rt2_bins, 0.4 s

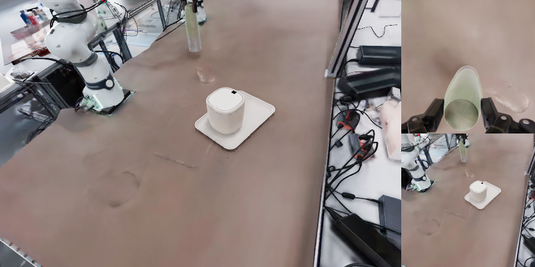R 249 509 268, -1 0 -100, 95 -32 -1, 51. Camera 841 -536 651, -36 56 -75, 90 41 -12

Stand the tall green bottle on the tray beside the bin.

0 192 74 130 128 128 128 212
